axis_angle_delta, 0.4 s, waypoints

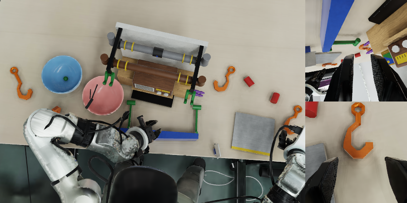R 262 -422 40, 66 -23 -71, -32 -95 1, 57. L 223 5 117, 52 -45 -73, 82 51 27, 21. Camera 77 -5 940, 26 3 -97, 13 -99 0

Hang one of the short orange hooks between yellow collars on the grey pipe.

right position: 0.0 0.0 0.0; gripper: 5.6
left position: 0.0 -3.0 0.7; rotation: 0.23 -0.40 -0.89 12.9
